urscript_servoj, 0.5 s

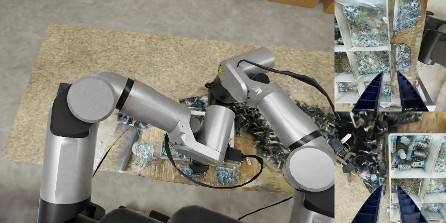R joints -109 -25 92 -47 62 -79 -151, 465 10 74, -3 9 -100, -97 -23 1, 27. L joints -118 41 -94 -109 -71 -69 -102, 287 2 76, 0 0 -100, -97 -25 0, 27. Camera 129 62 845, 34 10 -94, 33 -94 2
servoj([-1.9053, -0.4346, 1.6030, -0.8138, 1.0806, -1.3748, -2.6302]) # right
rq_move(188) # right
servoj([-2.0535, 0.7188, -1.6321, -1.8947, -1.2457, -1.2114, -1.7868]) # left
rq_move(188) # left

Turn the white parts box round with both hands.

servoj([-1.8866, -0.4268, 1.6096, -0.8218, 1.0912, -1.3516, -2.6250]) # right
rq_move(186) # right
servoj([-2.0341, 0.7036, -1.6503, -1.8993, -1.2742, -1.1876, -1.8005]) # left
rq_move(187) # left
